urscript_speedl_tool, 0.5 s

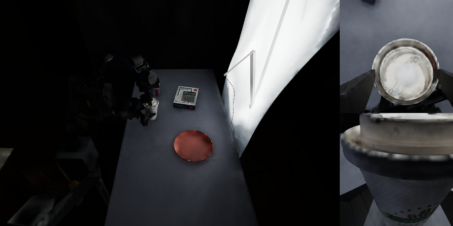R -115 793 848, 84 26 47, 48 1 -88, 68. L -115 710 848, 26 97 3, 15 -1 -99, 74. Camera 849, 0 69 72, 100 1 0

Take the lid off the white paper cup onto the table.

speedl(in_tool([0.000, 0.000, 0.000, 0.00, 0.00, 0.00]), a=5) # right
rq_move(57) # right
speedl(in_tool([-0.004, -0.001, 0.015, 0.03, -0.02, 0.01]), a=5) # left
rq_move(31) # left
